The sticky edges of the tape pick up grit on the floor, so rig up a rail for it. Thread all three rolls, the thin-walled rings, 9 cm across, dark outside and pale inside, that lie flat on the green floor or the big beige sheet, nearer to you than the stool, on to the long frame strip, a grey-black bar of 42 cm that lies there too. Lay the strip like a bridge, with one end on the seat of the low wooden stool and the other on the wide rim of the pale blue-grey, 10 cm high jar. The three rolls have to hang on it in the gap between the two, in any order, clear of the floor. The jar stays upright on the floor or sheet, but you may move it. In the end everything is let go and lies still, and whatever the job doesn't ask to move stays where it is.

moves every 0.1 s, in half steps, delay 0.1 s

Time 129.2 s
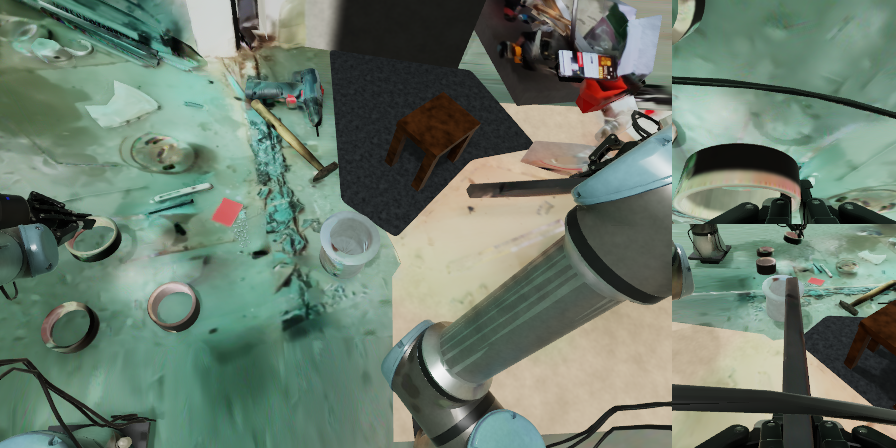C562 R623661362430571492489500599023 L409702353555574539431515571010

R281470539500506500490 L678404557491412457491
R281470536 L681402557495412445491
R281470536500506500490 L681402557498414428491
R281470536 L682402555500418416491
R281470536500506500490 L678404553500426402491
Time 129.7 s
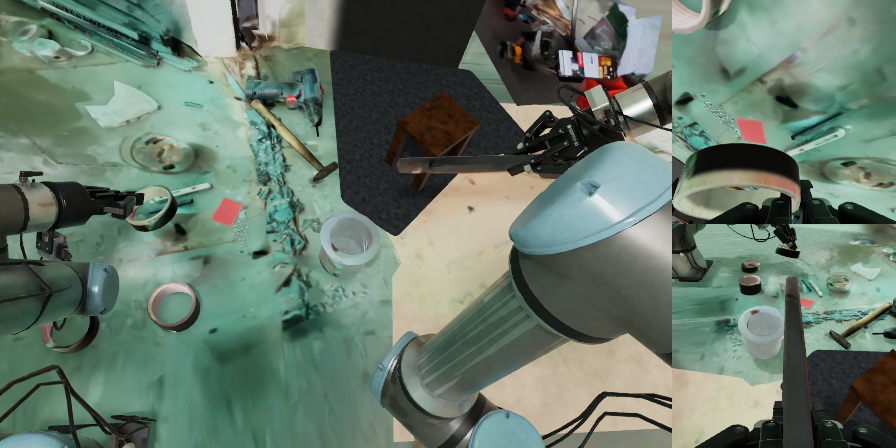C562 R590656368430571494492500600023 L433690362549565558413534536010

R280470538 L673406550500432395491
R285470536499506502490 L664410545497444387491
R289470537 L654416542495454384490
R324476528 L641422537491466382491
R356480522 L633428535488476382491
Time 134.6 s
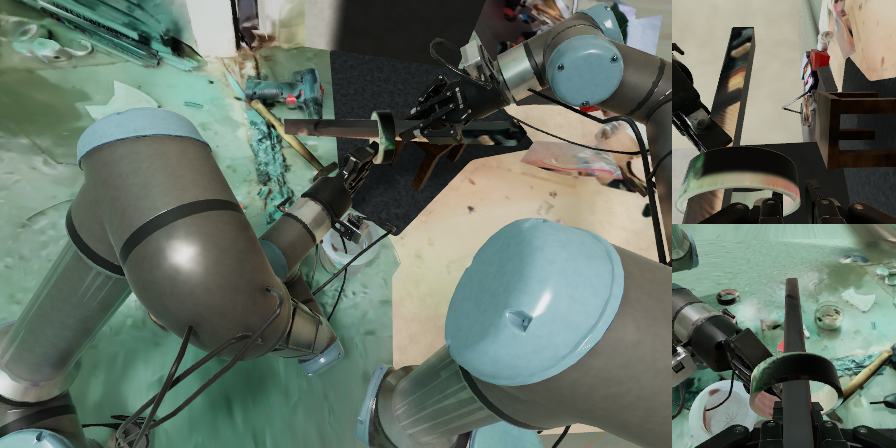C562 R546650376429571496495500600023 L539665378561501580498600500021

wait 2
L491498491
L484498483
L466496457
L449494434
L427498413493500505500
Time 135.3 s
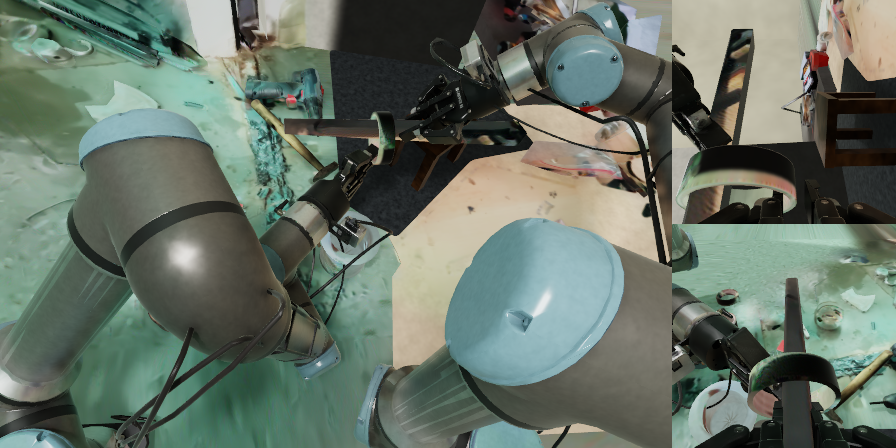C562 R546650376429571496495500600023 L536665375561501580498600500021

L411504400485500510500
L390524393467500523518
L371540390450498534518
L356560388433496548518
L341576387422492556518
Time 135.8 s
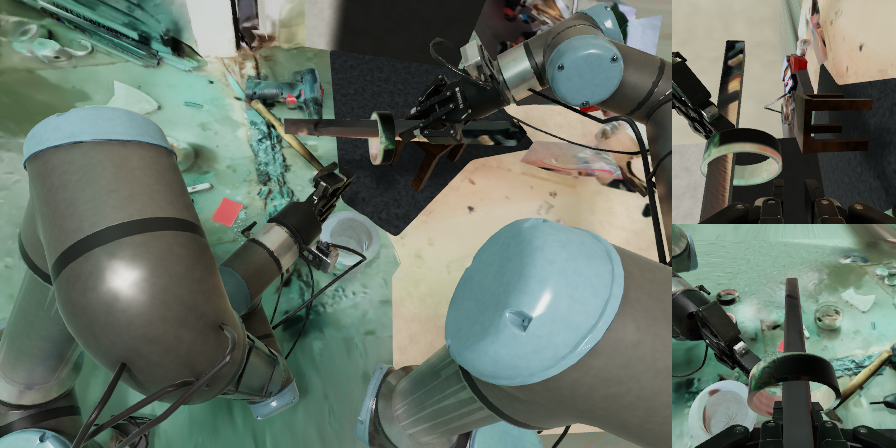C562 R546650376429571496495500600023 L521668360559520578487598485033

L337584389419488561505
L364572411436488552500
L364574411437484554500
L390558430451486544500
L381562425450480550500
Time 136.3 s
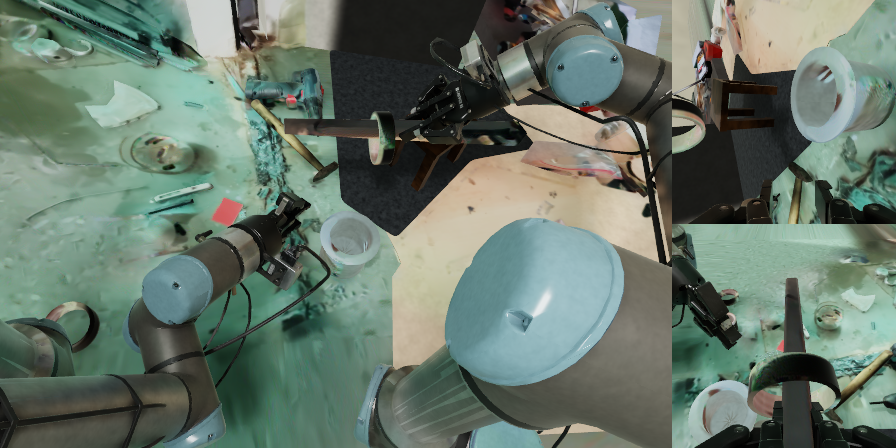C562 R546650376429571496495500600023 L503677347546557568466582454038

L405546440463484539500
L387556428457478550500
L372560417454470559500
L352570404452462572500
L334574395454456585500
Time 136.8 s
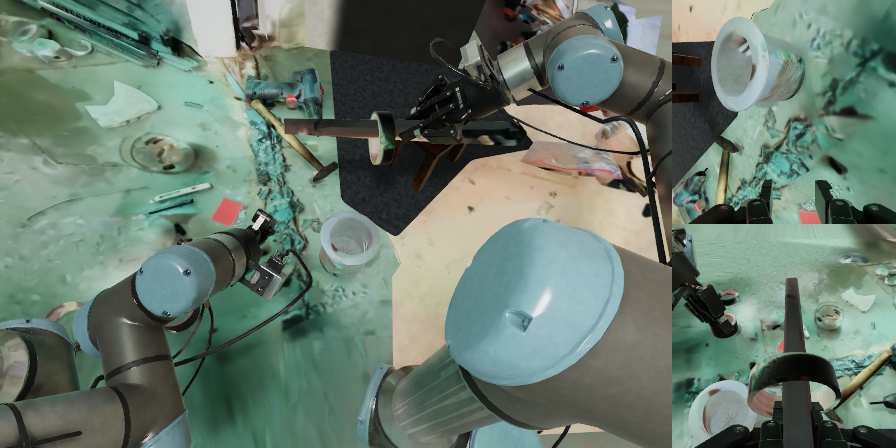C562 R546650376429571496495500600023 L485688335517583553453554430038

L322576388460450592500
L316574387467448598500
L312572385476448603500
L318568391486450602500
L327564395493454601500
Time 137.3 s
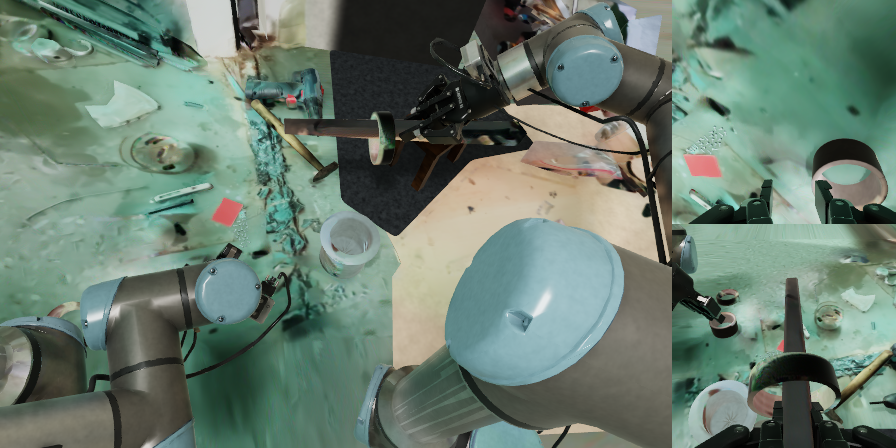C562 R546650376429571496495500600023 L459701318463587533457516411038

L359550412499462586500
L388538430501470569500
L424522455502480547500
L453512473501488528500
L474506486501494514500
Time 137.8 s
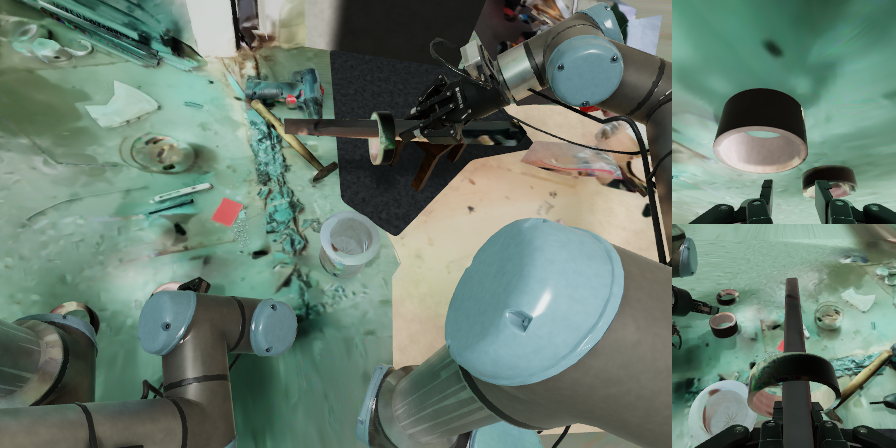C562 R546650376429571496495500600023 L441707307429566524469501405038

L486502492501498507500
L493500496
L495500497
hold
hold
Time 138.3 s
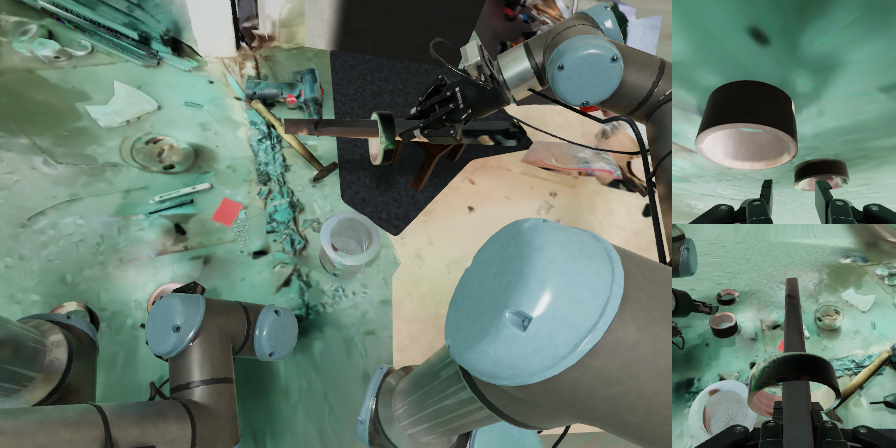C562 R546650376429571496495500600023 L440708307427564523470501405038

hold
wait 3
L502506501
L502514501
L502536501
L501558503498498499500
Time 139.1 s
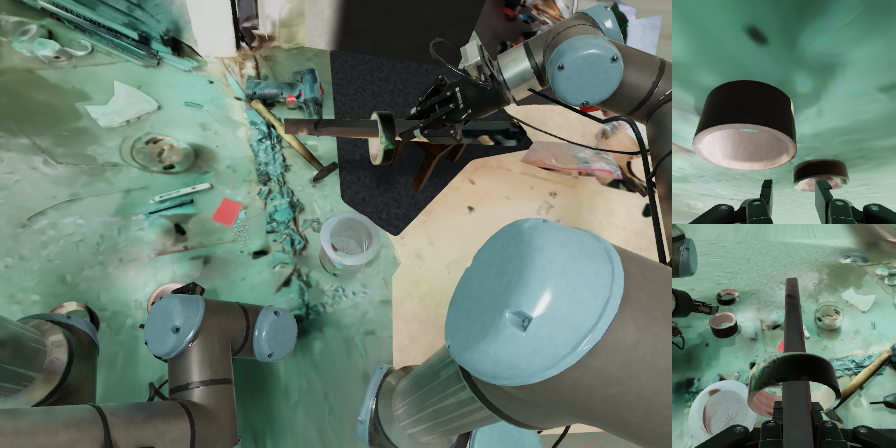C562 R546650376429571496495500600023 L440709306427564523470501405038

L501564503
L499564502
L500552500
L500540500
L500528500
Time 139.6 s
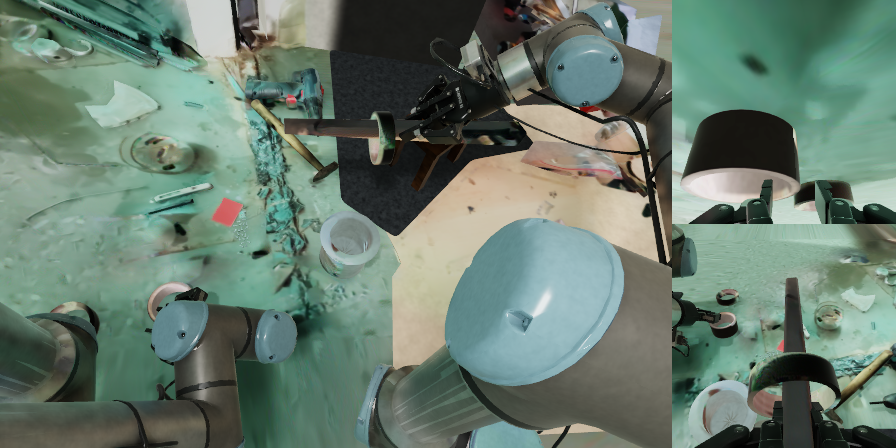C562 R546650376429571496495500600023 L440717307427565522471500404038

L500518500
L498510499499500502462
L498506499499500502462
L498504499499500502462
hold
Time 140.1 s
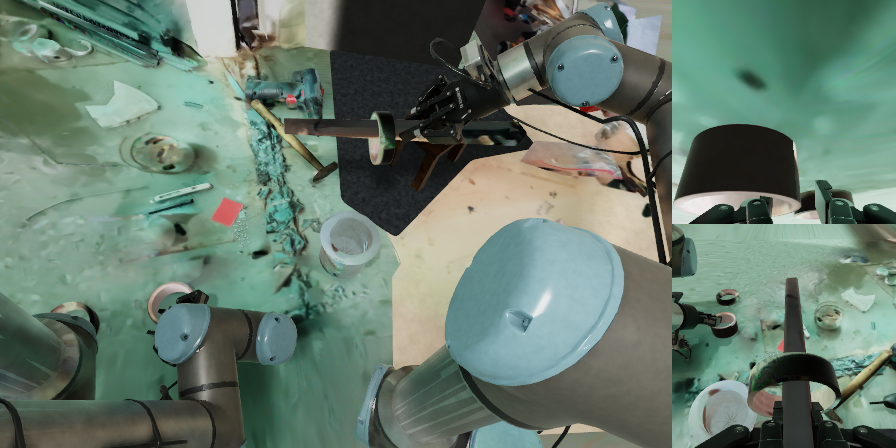C562 R546650376429571496495500600023 L440719307427564522471500404032

L499502502500500500475
L500500500500500500486
L504494502500500500486
L504496502501500498486
L504496502
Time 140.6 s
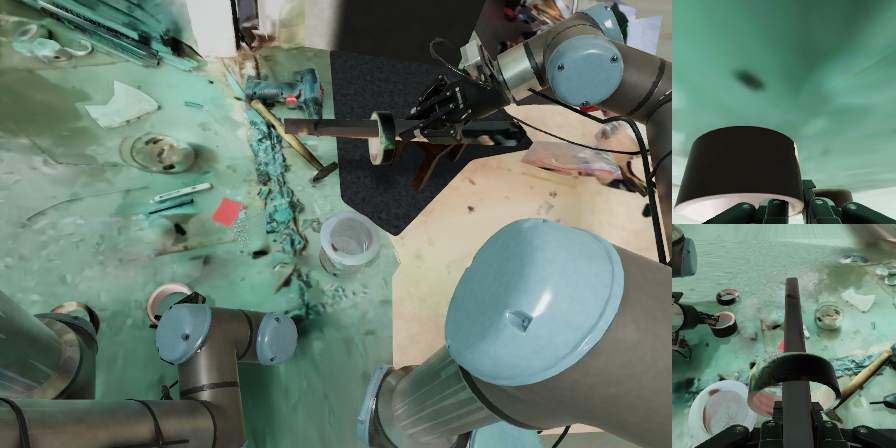C562 R546650376429571496495500600023 L440719307427564522471499404013

L504496502
L502496501
hold
hold
hold
hold
